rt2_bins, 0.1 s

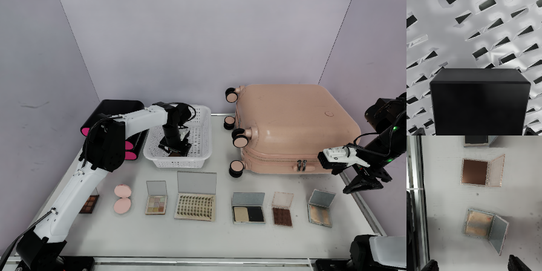R 173 -370 219, 0 33 -94, 100 0 0, 56. L 452 121 20, 11 -5 -99, -43 -90 0, 75. Camera -166 0 682, 75 1 -67, 1 -100 0

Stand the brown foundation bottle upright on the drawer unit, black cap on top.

0 128 128 128 128 128 128 100 128 128 128 128 128 128 49
